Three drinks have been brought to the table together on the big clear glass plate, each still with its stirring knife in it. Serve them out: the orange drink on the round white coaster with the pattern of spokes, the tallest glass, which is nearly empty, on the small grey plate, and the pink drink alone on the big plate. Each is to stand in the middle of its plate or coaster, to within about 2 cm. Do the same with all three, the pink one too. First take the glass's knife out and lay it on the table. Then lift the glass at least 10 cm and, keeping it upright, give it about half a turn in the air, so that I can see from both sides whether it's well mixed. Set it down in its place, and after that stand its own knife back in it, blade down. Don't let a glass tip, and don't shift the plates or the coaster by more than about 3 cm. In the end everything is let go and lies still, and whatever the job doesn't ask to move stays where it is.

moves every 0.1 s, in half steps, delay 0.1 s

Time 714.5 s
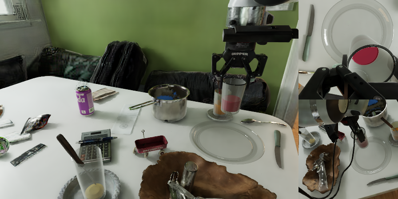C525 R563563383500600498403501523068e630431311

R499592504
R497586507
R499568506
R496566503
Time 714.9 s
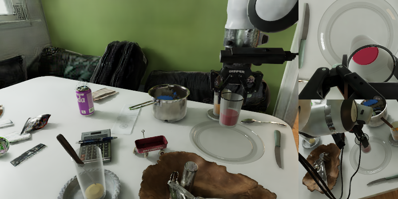C525 R564574383500600497403501524068e630434321

R494558499
R492554500
R491544498
R492538500
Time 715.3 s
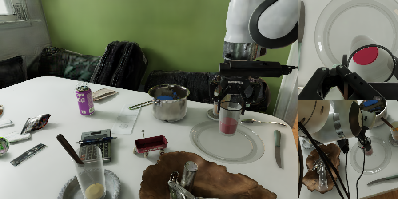C525 R564582383500600497403501524068e629437327

R492532500
R492528501
R492528501
R492522501
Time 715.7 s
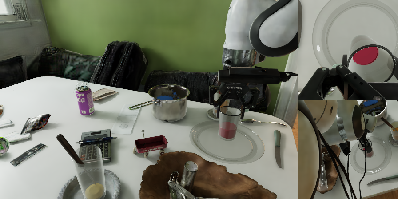C525 R564585383500600497403501525068e629439330

R492520500
R492518500
R492516500
R492516500
